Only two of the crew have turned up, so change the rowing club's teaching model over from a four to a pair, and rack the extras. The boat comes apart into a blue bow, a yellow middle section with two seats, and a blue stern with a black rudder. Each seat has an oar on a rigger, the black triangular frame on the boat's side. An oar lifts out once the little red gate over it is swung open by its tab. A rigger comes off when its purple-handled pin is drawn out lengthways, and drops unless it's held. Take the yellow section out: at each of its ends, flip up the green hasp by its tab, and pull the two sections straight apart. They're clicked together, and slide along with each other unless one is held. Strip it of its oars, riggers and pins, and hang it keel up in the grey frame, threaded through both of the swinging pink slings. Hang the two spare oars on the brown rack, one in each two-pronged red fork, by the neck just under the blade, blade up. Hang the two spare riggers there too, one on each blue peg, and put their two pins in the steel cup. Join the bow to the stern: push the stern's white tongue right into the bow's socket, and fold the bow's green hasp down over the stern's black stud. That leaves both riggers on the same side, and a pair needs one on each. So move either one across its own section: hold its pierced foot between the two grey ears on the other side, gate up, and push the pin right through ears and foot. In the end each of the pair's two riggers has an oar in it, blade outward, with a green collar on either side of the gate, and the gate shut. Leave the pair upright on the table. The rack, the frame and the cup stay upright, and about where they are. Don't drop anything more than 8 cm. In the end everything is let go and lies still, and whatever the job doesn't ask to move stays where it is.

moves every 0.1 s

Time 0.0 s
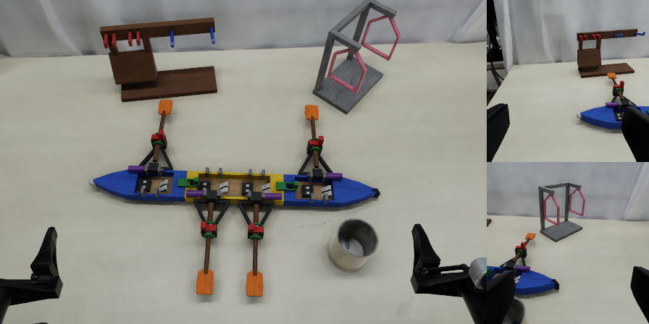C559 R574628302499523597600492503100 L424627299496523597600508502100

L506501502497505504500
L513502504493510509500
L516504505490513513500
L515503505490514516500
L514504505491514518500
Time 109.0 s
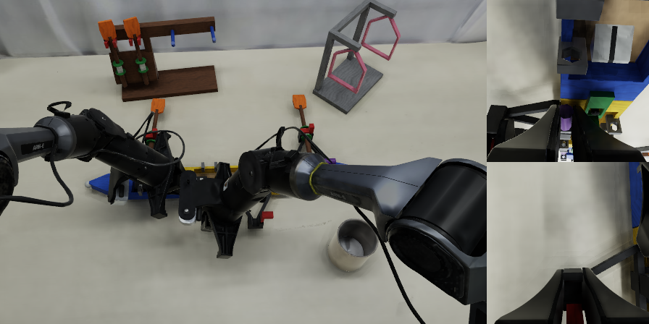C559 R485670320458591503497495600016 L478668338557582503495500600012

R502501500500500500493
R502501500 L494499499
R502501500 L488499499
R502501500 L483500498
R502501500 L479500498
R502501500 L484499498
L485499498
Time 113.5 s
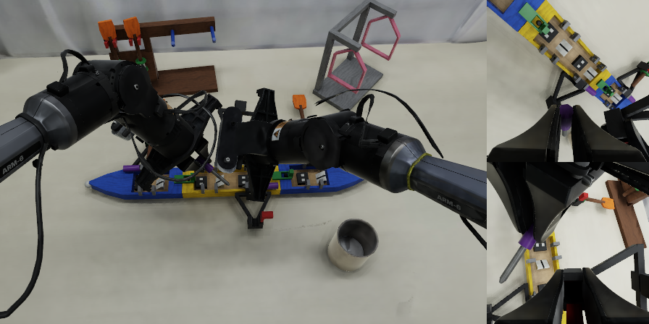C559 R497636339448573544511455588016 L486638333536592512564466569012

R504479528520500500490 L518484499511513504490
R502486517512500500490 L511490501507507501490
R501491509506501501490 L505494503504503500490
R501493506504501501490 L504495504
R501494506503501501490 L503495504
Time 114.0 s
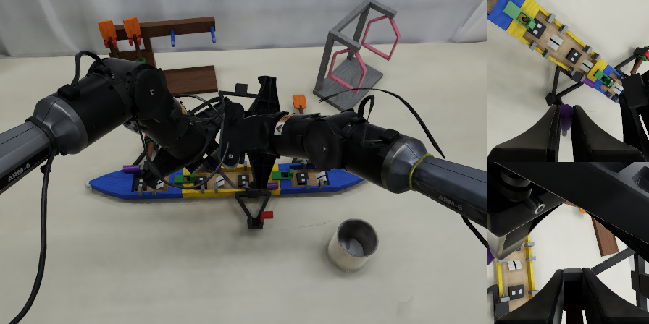C559 R497632345448566554509442581016 L490635332534593515573464558012

R501494505503501501490 L503494504
R501494505503501501490 L504494504
R501494505503501501490 L504494504
R501494505503501501490 L504495504
R501494505503501501490 L504495504
R501494505503501501490 L504495504
R501494505503501501490 L504495504
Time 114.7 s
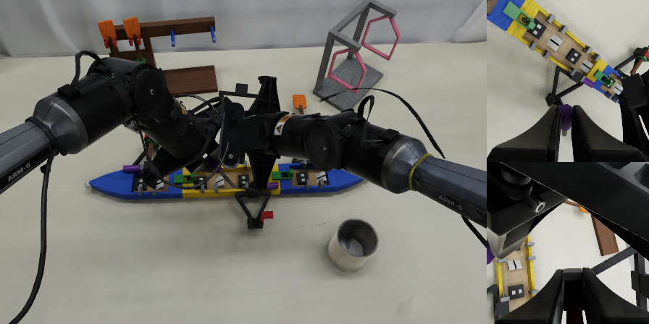C559 R498632345448566554509442581016 L490635332534593515573464558012

R500494505503501501490 L504495504
R500494505503501501490 L503496503
R500494505503501501490 L503497502
R500493505503500502490 L502498502
R500493505503500502490 L502498502
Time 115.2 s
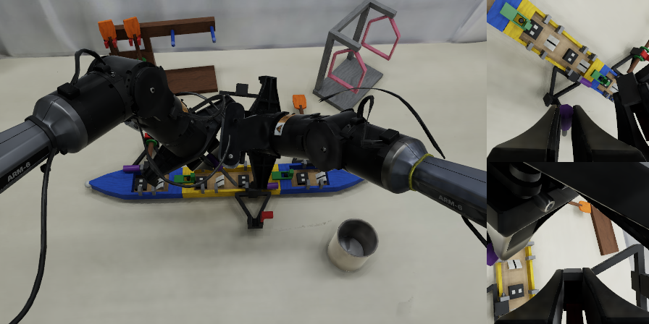C559 R498632345448566554509441581016 L490634332534593516573463558012

R500494505503500501490 L501498502
R501494505502501501490 L501499501
R501494505502502501490 L501499501
R501494505502501501490 L501499501
R501494505503501501490 L501499501
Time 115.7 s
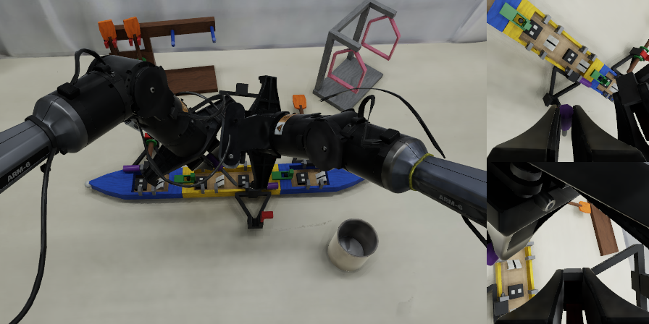C559 R498632345448566554509441581016 L490634332534593516573463558012

R500494505503501501490 L501499501
R500494505 L501499501
R500494505503501501490
R500494504503500501490
R500495503502500501490
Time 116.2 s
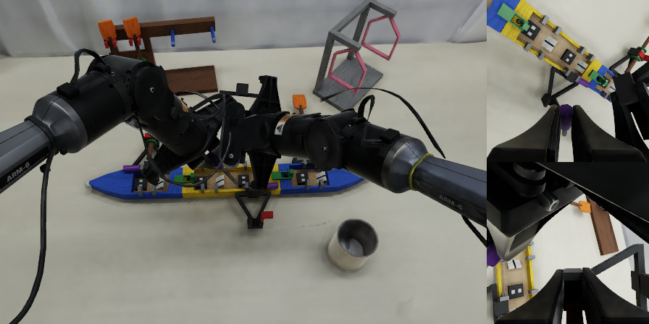C559 R498632345448566554509442581016 L491634333534592517573462557012

R500498501501500500490
R501500501
hold
hold
R500497502
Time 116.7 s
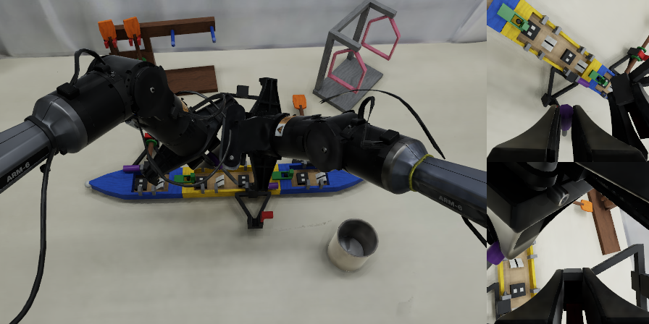C559 R498633345448567553509442581016 L491634333535592517573462557012

R500497502
R500497502
R500497502
R500496502
R499496503
R499496503
R499496502
R499496503
R499496503
R499496503
R499496502
R499496503
R499496503
R499496503
R499496503
R499496503
R499496503
R499496503
R499496502
R499496502
R499496503
R499496503
R499496503
R499496503
R499496503
R499496502
R499496503
R499496503
R500491505502501502490 L493494491
R501485507504501503490 L485488482
R498492513507500501490 L479483474
R495500519510500499490 L475482470
R493505522511500497490 L475484470
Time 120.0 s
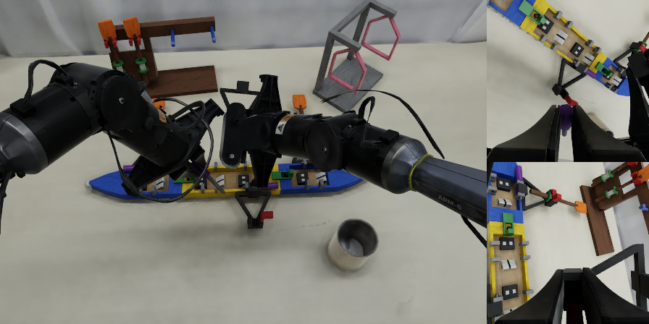C559 R498633347449564557509438578016 L484628325535592518572461557012

R491507532515500497490 L477486472
R490505541520500497490 L480487475
R491499533517499499490 L486493483
R491496536519500499490 L491498491
R491495541521501499490 L495501497
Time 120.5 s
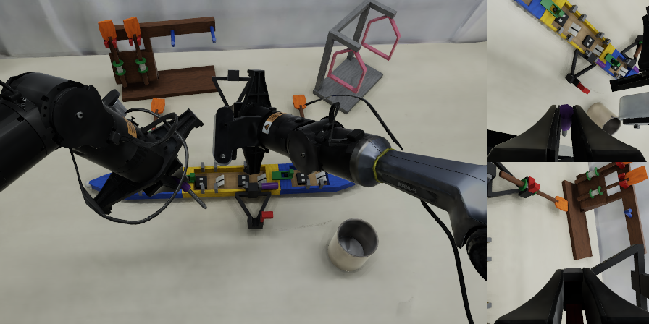C559 R495637359450554567504423564016 L479623317536592518573461556012

R491498548524501499490 L497502498
R491500550525500499490 L497501498
R494498536518499499490 L497501499
R494500534518499500490 L498501499
R492502537520498500490 L497501499
